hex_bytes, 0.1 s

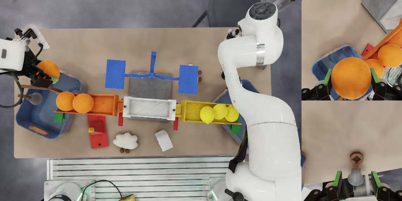R 464 868 226, 39 91 -16, 37 0 93, 55. L -323 657 115, 27 96 -4, 63 -21 -75, 67. Camera 931, 2 100 3, 100 -2 0

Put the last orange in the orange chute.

8527FA7D980670F7FB54787C94F7F97D3825900ADC
